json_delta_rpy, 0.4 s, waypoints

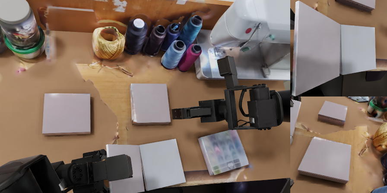R 316 -56 124, 15 65 -75, 23 -76 -61, 107. L 175 138 54, 5 -52 -85, -100 -9 0, 74. Camera 147 187 735, 33 -23 -92, -8 -97 21

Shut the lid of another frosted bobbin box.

{"right": {"position": {"x": -43.9, "y": -101.6, "z": -19.0}, "rotation": {"roll": 0.0, "pitch": 7.6, "yaw": 2.4}}, "left": {"position": {"x": 3.8, "y": -48.1, "z": 49.5}, "rotation": {"roll": -0.3, "pitch": -0.1, "yaw": -0.1}}}
